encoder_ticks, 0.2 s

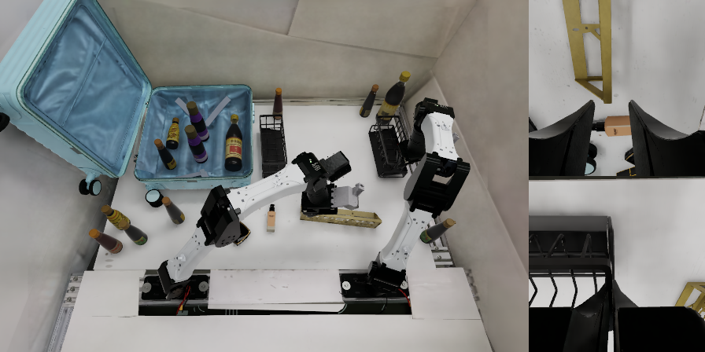R joints -20 123 111 -77 13 71, 385 -449 97, -5 -22 -97, -100 2 5, 2. L joints -63 132 129 -73 11 35, 214 -119 111, -5 -30 -95, -99 14 1, 36. Camera -151 26 953, 50 0 -87, -1 -100 -1
1824,3442,3308,1177,2193,2856,2,1335,3549,3517,1221,2168,2443,36

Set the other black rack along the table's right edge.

1824,3431,3268,1245,2209,2850,0,1337,3546,3516,1220,2171,2449,36
